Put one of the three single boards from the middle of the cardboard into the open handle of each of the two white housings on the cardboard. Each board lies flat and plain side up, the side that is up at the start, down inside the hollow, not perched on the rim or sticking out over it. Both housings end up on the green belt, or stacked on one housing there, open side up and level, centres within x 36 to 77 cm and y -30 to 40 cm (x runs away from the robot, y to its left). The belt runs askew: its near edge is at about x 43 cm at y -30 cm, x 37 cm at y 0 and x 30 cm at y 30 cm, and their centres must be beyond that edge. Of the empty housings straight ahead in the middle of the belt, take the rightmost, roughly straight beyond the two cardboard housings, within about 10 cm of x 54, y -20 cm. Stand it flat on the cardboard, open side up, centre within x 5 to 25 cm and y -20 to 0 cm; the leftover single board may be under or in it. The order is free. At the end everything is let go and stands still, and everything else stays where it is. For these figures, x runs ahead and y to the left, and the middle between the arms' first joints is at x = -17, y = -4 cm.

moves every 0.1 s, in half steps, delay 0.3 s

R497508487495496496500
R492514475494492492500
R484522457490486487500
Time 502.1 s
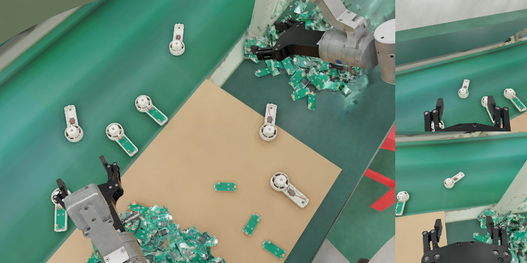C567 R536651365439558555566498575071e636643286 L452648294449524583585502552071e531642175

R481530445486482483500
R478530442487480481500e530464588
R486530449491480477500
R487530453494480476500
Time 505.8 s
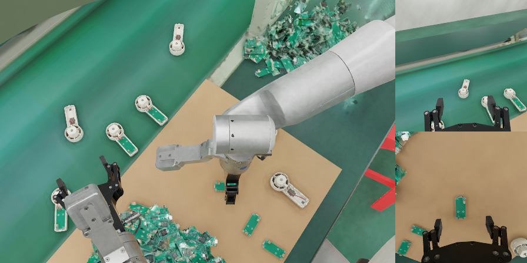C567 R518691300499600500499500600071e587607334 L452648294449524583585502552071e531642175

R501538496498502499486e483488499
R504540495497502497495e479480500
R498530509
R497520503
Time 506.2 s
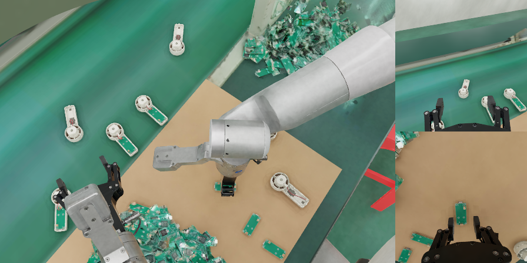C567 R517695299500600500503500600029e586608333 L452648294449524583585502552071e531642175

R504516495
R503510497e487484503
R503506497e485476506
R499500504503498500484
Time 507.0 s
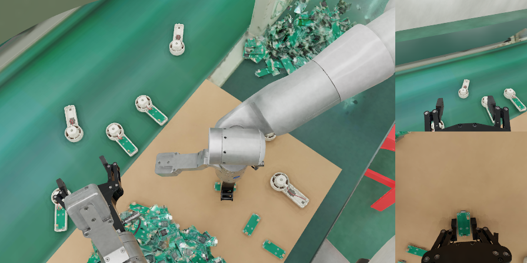C567 R517702299500600500503500600020e581604333 L452648294449524583585502552071e531642175

R500500500500500500493
R500492500
R500482500500500500504
R499462502
R497446503500500500490
R496448505e497456516
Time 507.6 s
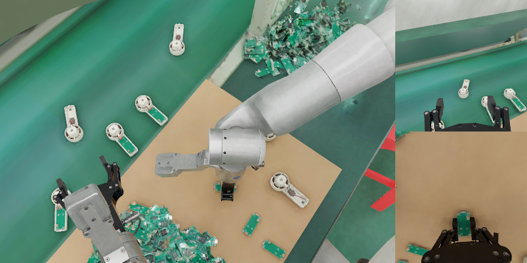C567 R517701299501600500503500600018e581603333 L452648294449524583585502552071e531642175

R496458505500500503504e497460513
R498478506
R499492504502500501490
hold
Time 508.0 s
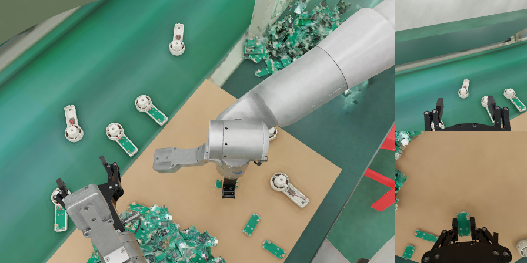C567 R517693299501600500503500600018e581598335 L452648294449524583585502552071e531642175

R502500501500500500504
hold
R502500501500500500490
R508500509500492500490
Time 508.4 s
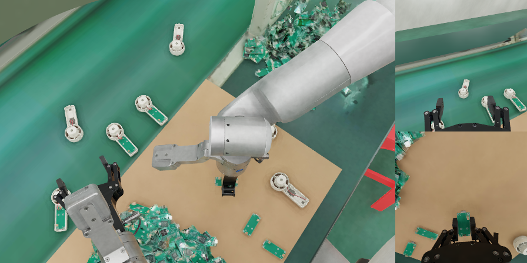C567 R516690299500600500503500600018e581595336 L452648294449524583585502552071e531642175

R516500519500484500504
R524500533500474497500
R529498543498466499490e526476519
R532498545498464499490e532470521
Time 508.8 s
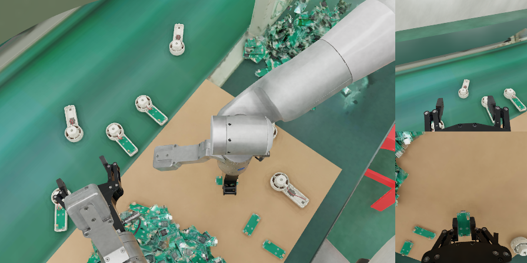C567 R517690300500600501498499600018e582595337 L452648294449524583585502552071e531642175

R534496552501464498504
R534498547500464500500
R537500546501464498490e510428516
R534496550501462498490e497408510
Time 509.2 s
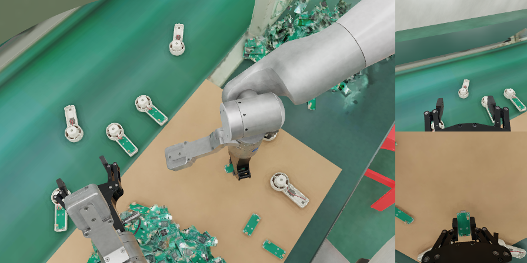C567 R522690308500600500476500597018e587592340 L452648294449524583585502552071e531642175

R528490560504462501504
R529492556503462500500
R532494553501462498490
R530494551503462500490
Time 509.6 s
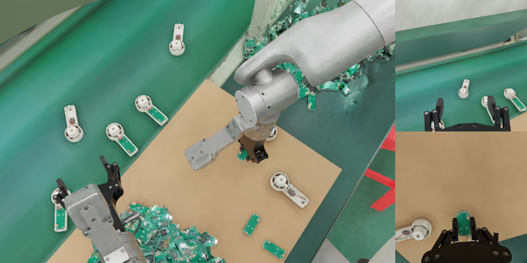C567 R530691317500600499447501585018e590579343 L452648294449524583585502552071e531642175

R530496551502464501504
R533496548500464500500e536490510
R533496551501464498490e545502512
R529500540498468499490
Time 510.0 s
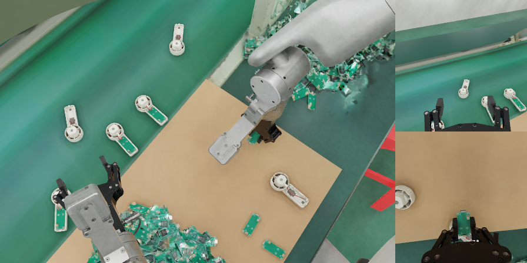C567 R535690327500600500424500565018e592569343 L452648294449524583585502552071e531642175

R526502535498472499504
R521498531500478500500e535508508
R517500527502484501490e539520509
R514506514497488500490
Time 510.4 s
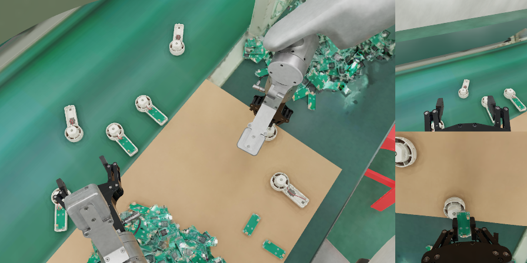C567 R541690336501600500410500543018e598567345 L452648294449524583585502552071e531642175

R512506510497490500504
R510504513500490500500e527520505
R510502513500492500490e532524506
R507510501
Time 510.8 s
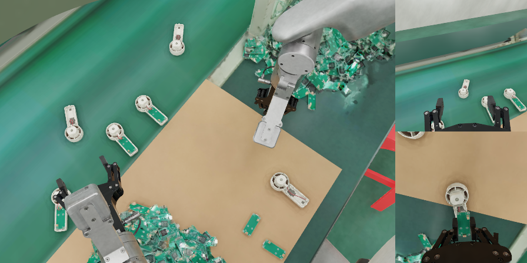C567 R544690341500600500405500530018e603569346 L452648294449524583585502552071e531642175

R504514501499498502504
R502512501
R503506500498500499490e512518502
R503504500e512516502
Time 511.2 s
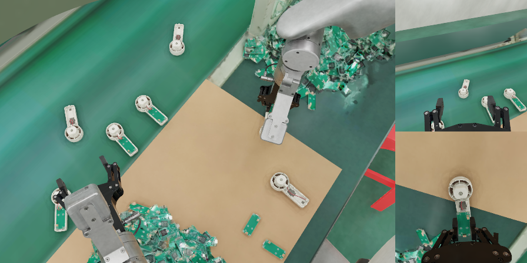C567 R546691343500600501403500525018e606572347 L452648294449524583585502552071e531642175

R500504497499502502504
hold
R501500498500500500490
hold
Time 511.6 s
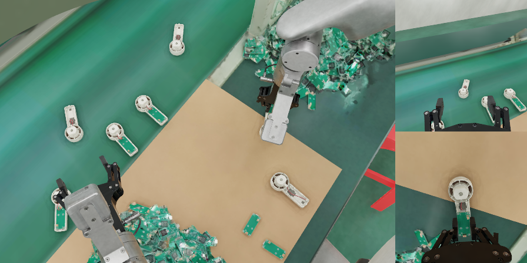C567 R546692344500600500403500525018e607574347 L452648294449524583585502552071e531642175

R500500497500500500504
R498506499500496500500
R496512499500492500490
R498516499500494500490
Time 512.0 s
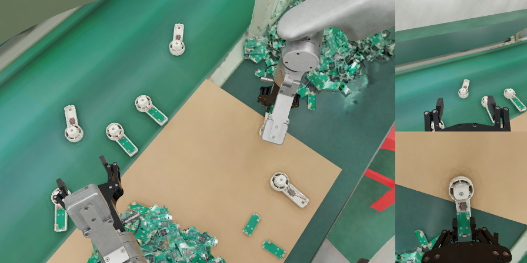C567 R546692344500600500403500525018e608574347 L452648294449524583585502552071e531642175

R501518496498496499504
R503518497e506524500
R501516498500498500490e508526499
R502516494
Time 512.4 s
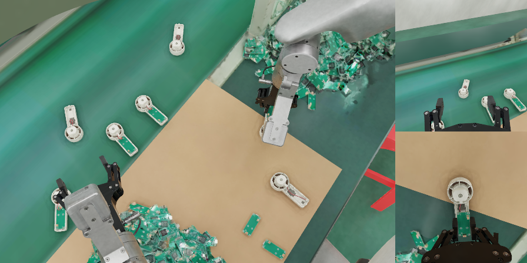C567 R545694344500600501402500521018e607575347 L452648294449524583585502552071e531642175

R501512496499500502504
R498506499
R498502499500500500490
hold
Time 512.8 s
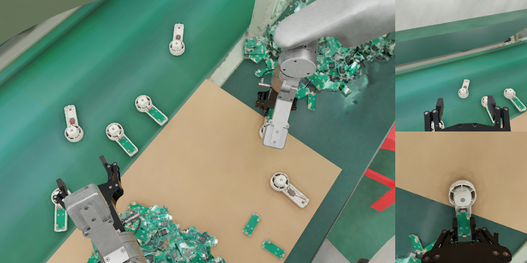C567 R546697344501600501402500519018e607578347 L452648294449524583585502552071e531642175

R498502499500500500504
R500502500
R501500498498500499490
hold
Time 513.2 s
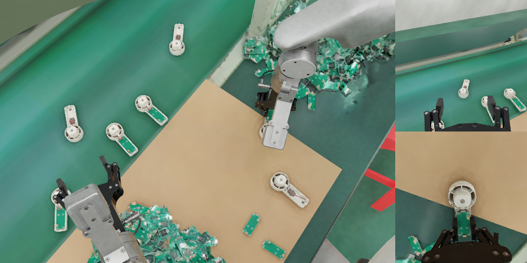C567 R546697344500600501402500519018e607579347 L452648294449524583585502552071e531642175

R498500499500502500504
hold
R497500497499500502490
R498500496
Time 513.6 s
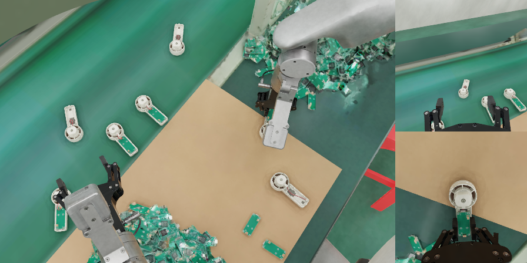C567 R546697344501600501402501519018e607579347 L452648294449524583585502552071e531642175

R498500496499500502504
hold
R498500499500500500490
hold
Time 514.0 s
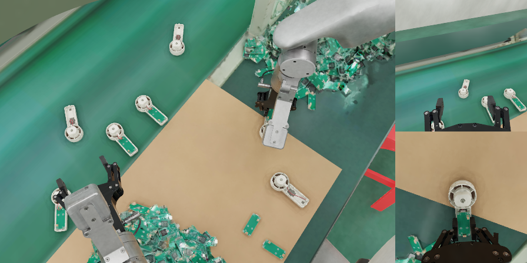C567 R546697344501600500402500519018e607579347 L452648294449524583585502552071e531642175

R498500499500500500514
R498500499500500500510
R498500499500502500506
hold
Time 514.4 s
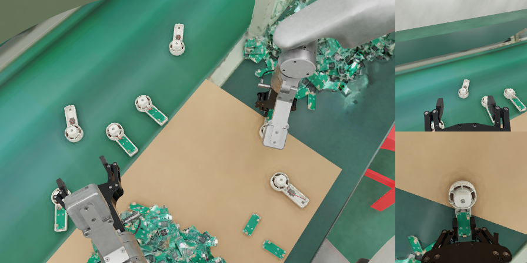C567 R546697343500600500402500519019e607579347 L452648294449524583585502552071e531642175

hold
hold
hold
hold
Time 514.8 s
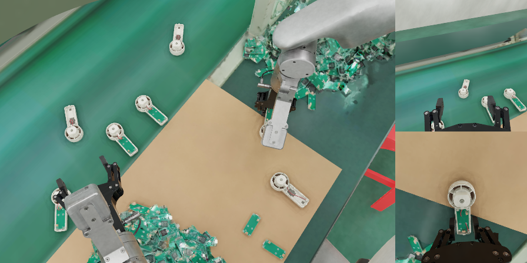C567 R546697343501600500402500520027e607579347 L452648294449524583585502552071e531642175

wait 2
R500500500493500502513
R501500498487500503513
R502500501478500505508
R501500498468500507500
R502500504468502507500
R503502503468502507500
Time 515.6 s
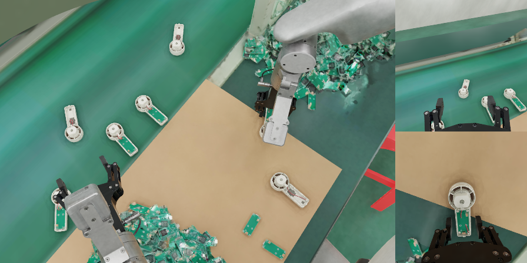C567 R545697342499600493402500519038e608580347 L452648294449524583585502552071e531642175

R502504501466502506500
R503508503468502504500
R502514501469500506500
R501516498469500506500
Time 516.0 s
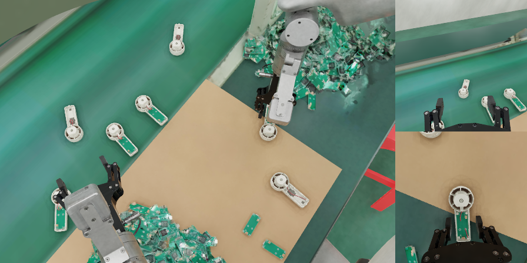C567 R545697342494595468402500519039e609584346 L452648294449524583585502552071e531642175

R503516497478502505500
R501514498485500503500
R501506498492500501474
R500504500500500500474
